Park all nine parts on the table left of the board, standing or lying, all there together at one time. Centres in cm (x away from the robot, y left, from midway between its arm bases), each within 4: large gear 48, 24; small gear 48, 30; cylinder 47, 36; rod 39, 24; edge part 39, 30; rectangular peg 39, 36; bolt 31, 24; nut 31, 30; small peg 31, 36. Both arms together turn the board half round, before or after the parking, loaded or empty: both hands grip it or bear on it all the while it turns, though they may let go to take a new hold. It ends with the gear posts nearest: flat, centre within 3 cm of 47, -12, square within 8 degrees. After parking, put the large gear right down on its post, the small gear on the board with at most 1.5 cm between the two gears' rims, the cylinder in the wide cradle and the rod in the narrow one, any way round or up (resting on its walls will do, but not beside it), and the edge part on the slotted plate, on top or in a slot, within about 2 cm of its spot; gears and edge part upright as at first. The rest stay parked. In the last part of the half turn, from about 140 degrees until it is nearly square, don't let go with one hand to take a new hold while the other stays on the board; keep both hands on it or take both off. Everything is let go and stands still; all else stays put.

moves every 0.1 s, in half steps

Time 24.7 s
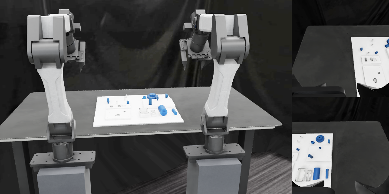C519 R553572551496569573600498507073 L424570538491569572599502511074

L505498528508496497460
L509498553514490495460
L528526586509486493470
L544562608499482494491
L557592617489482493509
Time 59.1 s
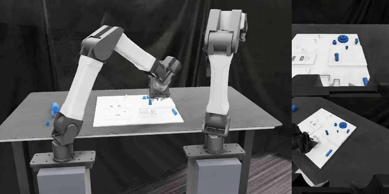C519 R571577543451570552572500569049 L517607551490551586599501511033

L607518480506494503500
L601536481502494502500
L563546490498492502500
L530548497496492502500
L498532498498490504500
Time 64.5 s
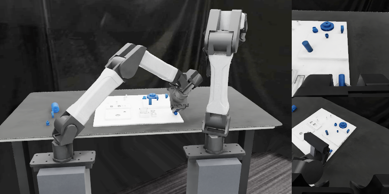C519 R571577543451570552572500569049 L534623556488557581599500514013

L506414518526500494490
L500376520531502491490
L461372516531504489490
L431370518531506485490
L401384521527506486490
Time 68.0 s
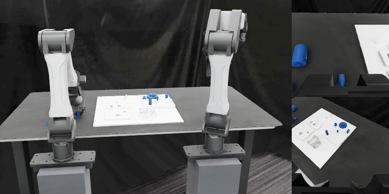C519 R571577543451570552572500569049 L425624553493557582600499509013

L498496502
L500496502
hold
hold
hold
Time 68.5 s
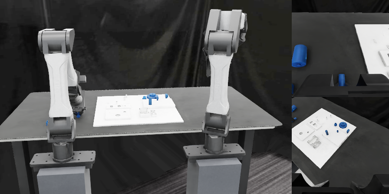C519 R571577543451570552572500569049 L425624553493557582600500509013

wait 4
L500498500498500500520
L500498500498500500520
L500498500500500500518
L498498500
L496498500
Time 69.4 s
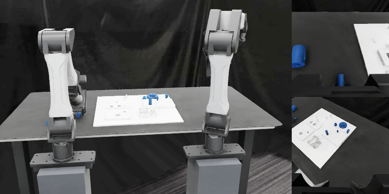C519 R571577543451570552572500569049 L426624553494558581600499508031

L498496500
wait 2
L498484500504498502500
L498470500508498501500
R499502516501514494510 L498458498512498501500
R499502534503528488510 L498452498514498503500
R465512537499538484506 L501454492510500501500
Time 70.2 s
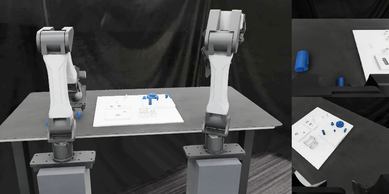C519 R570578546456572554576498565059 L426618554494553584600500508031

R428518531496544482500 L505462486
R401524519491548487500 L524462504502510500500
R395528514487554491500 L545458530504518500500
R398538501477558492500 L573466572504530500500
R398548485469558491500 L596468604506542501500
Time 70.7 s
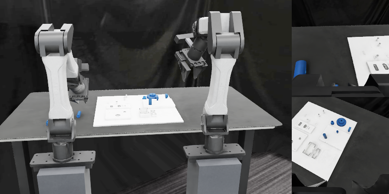C519 R549583548471580553584496553059 L429611557497551586600500504031

R398556485465558491500 L607492615502548500500
R397556491465556491500 L608512607496550500500
R397544497469554491500 L607520599492550501500
R395532497471552493500 L609516599492550501500
R393530498471548495500 L611514598494550501500
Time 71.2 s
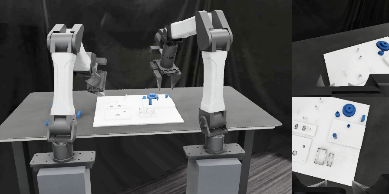C519 R524593547487591539594499533059 L448609581520551583597500476031

R391534496470546497500 L611516594492552503500
R386548510478540502500 L609522591490550503500
R382558523485534507500 L606528589490550503500
R409576520491524509500 L600538587490544505500
R435586518495516509500 L596550586490540505500
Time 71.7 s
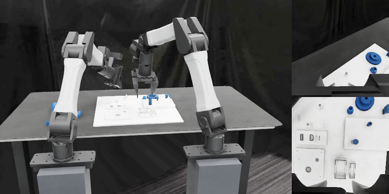C519 R499605551492595529599504515059 L468607608543551575586502450031

R477578494492510501500 L574558562492528505500
R504572474488504495500 L554560539494518505500
R511554471486502495500 L531554507492512503500
R506538479490502497500 L518538502496508502500
R497524488 L514526499498506500500
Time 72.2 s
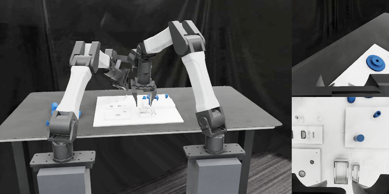C519 R499614549495597525599502512059 L475613615547554570582502443031

R495520490 L514520503500506500500
R495520490 L514520503500506500500
R495520488 L514518503500506500500
R497518490 L514518501
R497514492 L512514499
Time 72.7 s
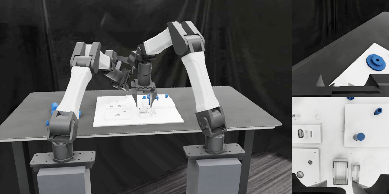C519 R500616548496597524599502511059 L476615615548554569581502442031

R498506496 L510506499
L504498502
L500494504
L498494504
L498494504
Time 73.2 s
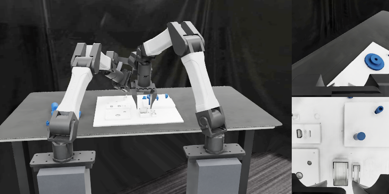C519 R500616548496597523599502511059 L477616614549555568581502441031

L498496504
L498496504
L498498504
L498500502
hold
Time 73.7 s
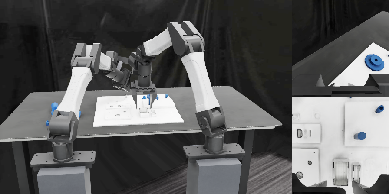C519 R500616548495597523599502511059 L477615615549554568581502441031

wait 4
R502508498498500498494 L498514500
R502516496496500496494 L498524498496500500500
R504526496493500495500 L497536494494500501500
R505538493491500493500 L497544490490500501500
R507542491489500493500 L499542490492500501500
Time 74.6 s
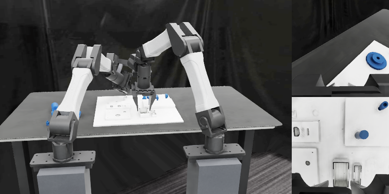C519 R500619548497598521599501511051 L477619615549555568581501441031

R507538493491500493500 L499536490492500501500
R506526495493500495500 L499524492
R502516498 L499516494
R502510500 L499510494
R502508500 L499508494
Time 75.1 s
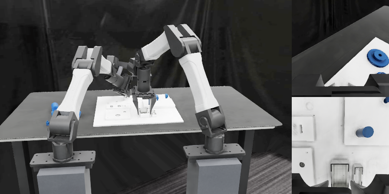C519 R500622547499598518599499511051 L477622614549557567581500441031

R502506500 L499506494
R502506500 L499506494
R502506500 L499506494
L499506494
L499506494
L500506496
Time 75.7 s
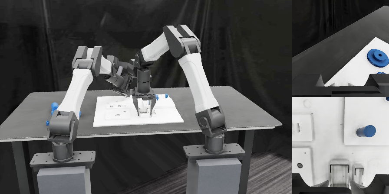C519 R500623546499599517599499511051 L477622614549557567581500441031

L500506496
R500496502 L500506496
R500496502 L500506496
L500506496
R500496502 L500506496
L500506496
L500504496
L500502496
L500502498
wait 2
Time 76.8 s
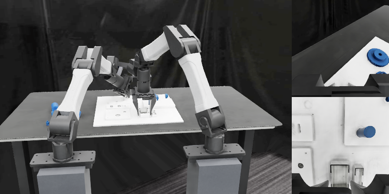C519 R500623547499598517599499511051 L477623614549557566581500441031

hold
R500500500500500500469 L500502498498500500470
R500500500500500500469 L500500498500500500470
R500500500500500500481 L502502498498500500483
R502500500500500500485 L500502498498498500495
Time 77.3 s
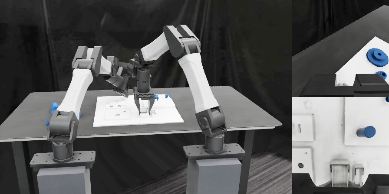C519 R500623547499598517599499511036 L477623614549557566580500440006

R502500500500500500485 L498502498498498500495
R502500500500500500485 L496502500500498500495
R502484500 L498484498
R502466500 L500468498
R502468500 L498468498
R500468502 L498470498
R498468502 L498470498
R498468502 L498470498
R498468502 L498470498
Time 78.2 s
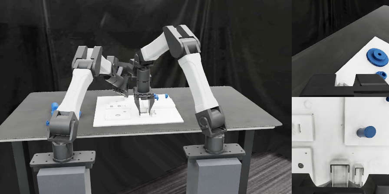C519 R500623547500599517599499511036 L477623614549557566580500440006

R500468502 L498470498
R500470502 L498470498
R498472502 L498472500
R498476504 L498472502
R499480506 L498472504
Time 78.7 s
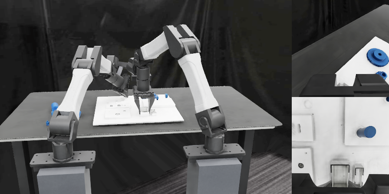C519 R500621546500599514599499511036 L477623613549559565581499441006

R499484508506500503490 L499474506
R499484508506500503490 L501474506
R499486508506500503490 L501474508
R499486508506500501490 L501474508
R499488508506500501490 L501476510506500499495
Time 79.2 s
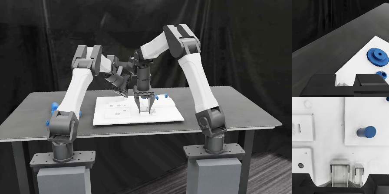C519 R500621545500599513599499512036 L476622612548560564581498441006

R499490510508500501490 L503476512508502499495
R497490510508502501490 L503476514510502499495
R497494512508502501490 L503476516510502499495
R497496512506502501490 L503476516510502499495
R499498512506502501490 L503478516510502499495
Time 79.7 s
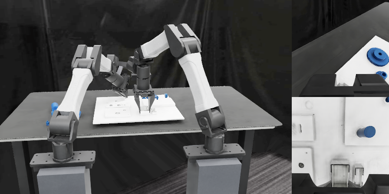C519 R500619544499599514599499512036 L476622611548561563581497441006

R497500512506502501490 L503478516510502499495
R497500512506502501490 L503478516510502497495
R497502512506502501490 L503480516510502499495
R499502510 L505482514510502499495
R499504508 L505486512508502499495
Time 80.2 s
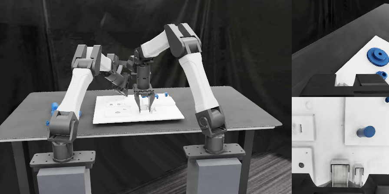C519 R500619545499599515599499512036 L476621612548560564581498441006

R499504506 L503490510508500499495
R499504506 L501490508506500499495
R498504504 L503492508
R498502502 L500496504
L500496504
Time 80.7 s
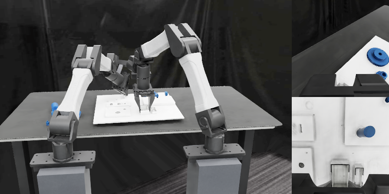C519 R500619546500599517599498512036 L477620613548559565581499441006

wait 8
R502500498 L500498500
R504500498498496500490 L498498498502498500495
R514500501498492500490 L497498494500494500495
R524498500498486500490 L495498490500490498495
R540498500498478498490 L490500483498484498495
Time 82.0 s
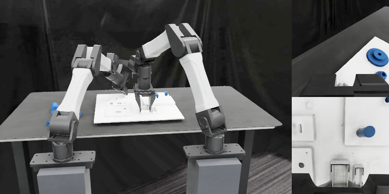C519 R501619547497598517599500514036 L476619614547558567582501442006

R552496497498472496490 L490500475498478498495
R564496500497466494490 L489500467496470498495
R571496506499460494490 L487498463498466498495
R579496513501454494490 L482500457498460498495
R584498518501450494490 L482500453498456498495
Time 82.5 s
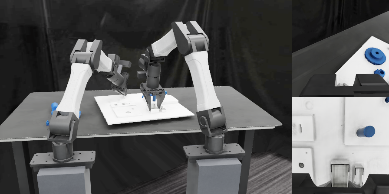C519 R513618548493599515594502534036 L475619608536558573589501455006

R585500526501446494490 L481500447498452496495
R585502530503444494490 L481502442498450496495
R581502531503442494490 L482504435496450496495
R577502531503444494490 L486508429496450496495
R571502534503444492490 L489510425496450496495
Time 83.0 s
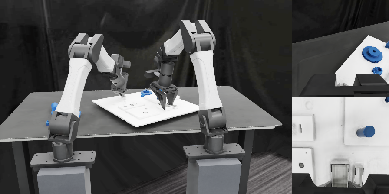C519 R528618553487598513579502562036 L473617599516557581598501479006

R567500534501442492490 L489512421496450496495
R561500535501442492490 L492512416494448497495
R556498539499442494490 L492512414496448496495
R548498546499440494490 L492512412496446496495
R539502549499438494490 L488514407496446498495
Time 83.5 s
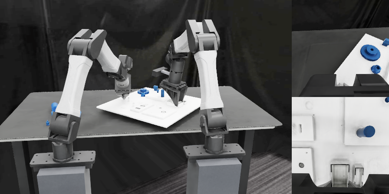C519 R541615559486598512557498582036 L475615586497556583600499504006

R527512552498436496490 L485522403494444501495
R520522548494436497490 L484532395490444501495
R514530543490436497490 L490538388486444503495
R510532539490436497490 L495538384486446503495
R504532540490436499490 L499534382486446503495
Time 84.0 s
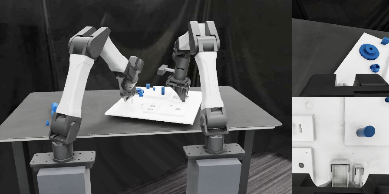C519 R548613568485598509528496596036 L477614573475556579595497533006

R496530541490434499490 L499530380488448505495
R486530541492434501490 L501526381490448505495
R478528542492436501490 L502520385491448507495
R471526539492442503490 L503512397493450509495
R467526537492446505490 L501512405495452511495
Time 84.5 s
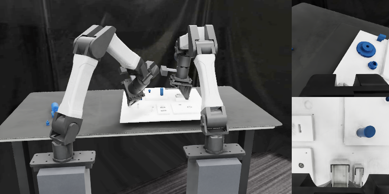C519 R551613576486599503494496600035 L483614556458560568583495556006

R465532529492452505490 L499522418495456512495
R464540519490458503490 L495532424495460512495
R463546509486466503490 L490534435495466514495
R462546505484472503490 L487530441497472516495
R462542503486478503490 L482526453498478518495
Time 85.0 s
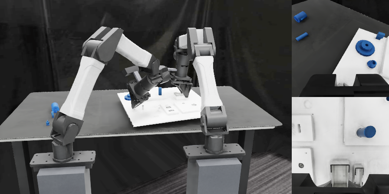C519 R550612580486599501474495596035 L487614547448562559571493570006

R462540499488482505490 L476524462498482520495
R463538495488488505490 L473524468496488522495
R465538495488490505490 L472524474496490522494
R465538495488492505490 L470524479496494522494
R467538495488492505490 L470524479496494522494
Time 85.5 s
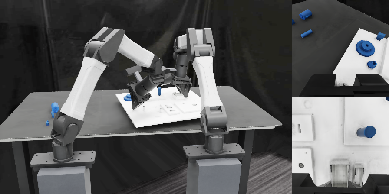C519 R549613581485599500470496595035 L488614545446562556568493573006

R469536495488494503490 L472524480496496522494
R475532492490496503490 L472524482496496522494
R483522491492498503490 L477518486498496520494
R491506491494500503490 L483508491501498516494
R497494492 L488498497503500512495
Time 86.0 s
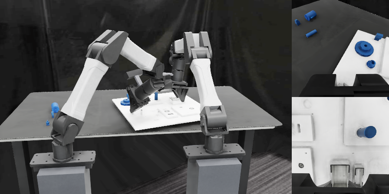C519 R546618581485599495466499594035 L485617543441560554567499575006

R501490494 L490496499503502510495
R501492494 L490498499501502508495
R503492494 L492500499
R503492494 L494502499
R505492493 L496502498
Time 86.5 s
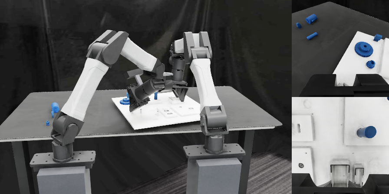C519 R545618581484599495467499594035 L485616543439557555567499574006

R505492493 L496504498
R503494494 L496504496
R502494496 L498506496
R500494496 L498504496
R500494498 L498504496
R500496498 L498504496
R500496498 L498504496
R500496498 L498504496
R500496498 L498504496
R500496498 L498504496
L498504498
L498504498
L498504498
L498504498
L498504498
R498510518508500501490 L509518507503500494495
R495522535516500503490 L520532516509500487495
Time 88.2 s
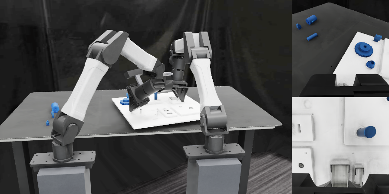C519 R545618581484599495467500594035 L485617543439557555567500574006

R494534527512500503490 L515542515507498489495
R496544522510500501490 L511546511503498492495
R499538508504500502490 L504538502500498496495
R499532494498500500490 L495528494496498500495
R499526494498500500515 L493520493496498500525
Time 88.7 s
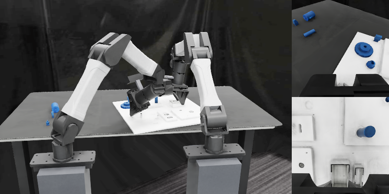C519 R546622581484599495467499595035 L485622544440557556568499574006

R500522496498500498515 L495520494496498500525
R500520496498500498512 L495520492496498500521
R505534493495498494500 L497524490494498499500
R509556491491498491500 L499526488492498497500
R513566489487498489500 L497526488492498497500
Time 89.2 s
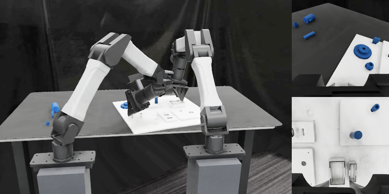C519 R544616582479598500469493595047 L485621545439554558568498573030

R513564489489498489500 L497526488492498497500
R513564489489498489500 L497526488492498497500
R511544493493498491500 L501506492495498492500
R508512499499498494500 L506484497499498488500
R505470506508502499500 L522458516510502481500
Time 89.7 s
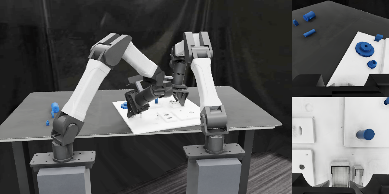C519 R545623580482598496468498595047 L485623543439556557568500573030

R503442508514506501500 L539436529518506474500
R499442506508528503511 L545434534516522476500
R494442505503548506511 L541436534513538485500
R486444523507574515506 L530444525508554495500
R478446540512592523500 L532448525506566499500
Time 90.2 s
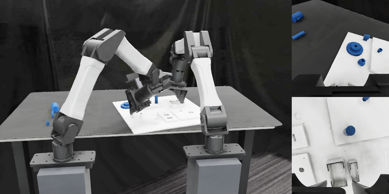C519 R545619581481598502491496599059 L488620545453557567579494561030

R475460538511606529500 L536446525508582501500
R476466540511612535500 L541440528510594503500
R478464540517616537500 L541434532518600502500
R483462538522618538500 L545426536524606500500
R492458527525620536500 L541426534528606499500
